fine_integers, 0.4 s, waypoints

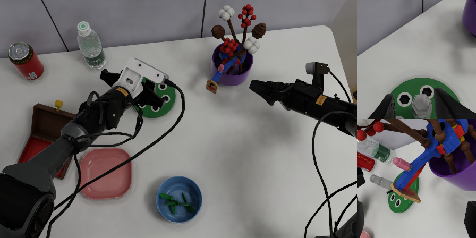R 400 -249 158, 61 70 -36, 25 -61 -76, 85. L 466 29 134, 64 -41 -64, -56 -83 -3, 35. Camera 17 -1 1018, 35 -4 -94, -12 -99 0
40035,-24946,15798,-20422,921,-8769,8491,46594,2865,13434,25412,-8015,11965,3518

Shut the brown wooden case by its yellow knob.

40033,-24943,15784,-20421,920,-8759,8482,45548,19315,13173,28504,-7314,7637,3412
